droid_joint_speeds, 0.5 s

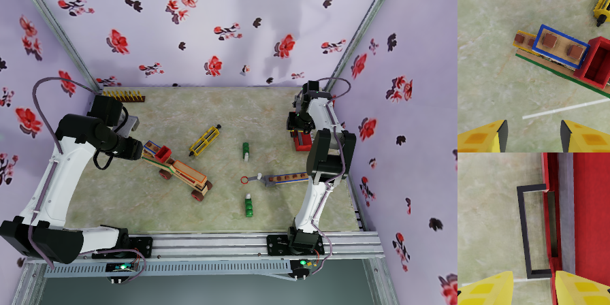R joints -7 120 100 -58 -3 -2, 448 -353 81, 21 2 -98, -8 -100 -4, 31. L joints -11 77 84 -80 1 1, 261 250 229, 29 -7 -95, -20 -98 1, 40. Camera -121 -44 912, 48 -3 -88, -2 -100 2

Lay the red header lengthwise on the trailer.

[0.00, 0.02, 0.00, 0.03, -0.01, -0.05, 0.68, 0.00, 0.00, 0.00, 0.00, 0.00, 0.00, 0.57]
